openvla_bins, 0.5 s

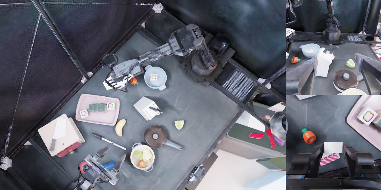R -110 -48 1257, -4 19 98, -87 47 -13, 36. L -101 223 998, 64 -74 22, 77 58 -27, 59. Camera 1301, -1 -28 -96

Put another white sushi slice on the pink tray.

79 143 125 152 100 99 77 128 128 128 128 128 128 255
